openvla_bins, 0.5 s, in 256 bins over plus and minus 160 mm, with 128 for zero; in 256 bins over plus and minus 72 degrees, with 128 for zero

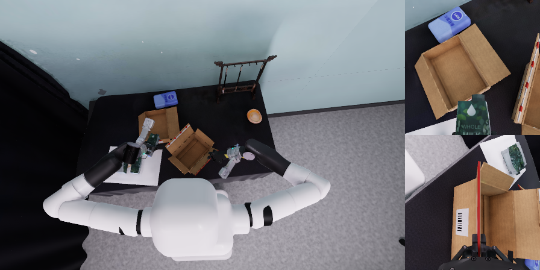R 41 132 1146, -76 23 60, -56 -70 -45, 4. L -286 54 1109, 8 -10 99, 94 34 -4, 54. Camera 1264, -1 -34 -94

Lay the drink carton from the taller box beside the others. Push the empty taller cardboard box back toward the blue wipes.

128 128 128 128 128 128 0 96 194 191 127 119 105 49
